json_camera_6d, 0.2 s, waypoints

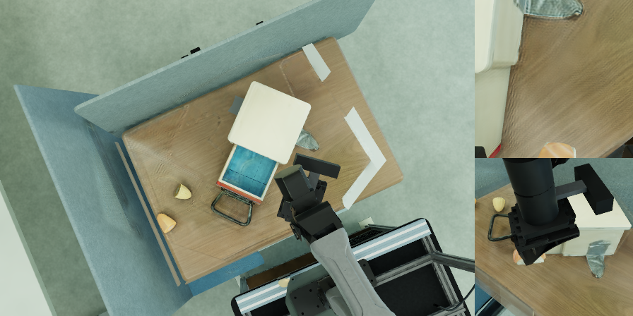R 125 117 1203, 1 -19 98, 96 27 4, 29. Camera 1293, 0 -10 -100
{"arm": {"position": [0.125, 0.117, 1.203], "rotation": [0.271, -0.945, -0.184, 0.962, 0.269, 0.039], "gripper": 0.029}}

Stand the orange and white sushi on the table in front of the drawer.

{"arm": {"position": [0.117, 0.119, 1.234], "rotation": [0.260, -0.951, -0.170, 0.965, 0.247, 0.093], "gripper": 0.000}}
